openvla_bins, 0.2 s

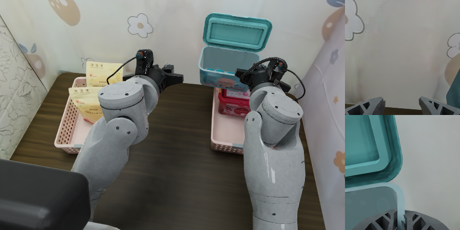R 252 -143 663, 18 -63 75, 95 31 4, 3. L -28 -132 615, 23 -51 83, 97 4 -24, 29. Camera 703, -2 -56 -83

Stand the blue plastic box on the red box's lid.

148 129 121 126 128 132 0 128 128 128 128 128 128 97
